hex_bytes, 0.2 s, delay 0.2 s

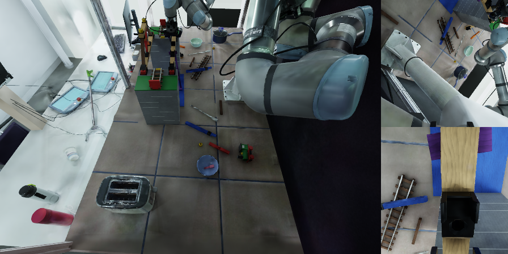R -121 639 1239, -1 94 35, -100 0 -2, 44. L 332 243 713, 5 62 78, -55 -64 54, 38. Camera 1019, 1 82 57, 100 -1 0

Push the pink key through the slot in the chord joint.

7FF7FF79F8008008007FD8008008008008008008FF
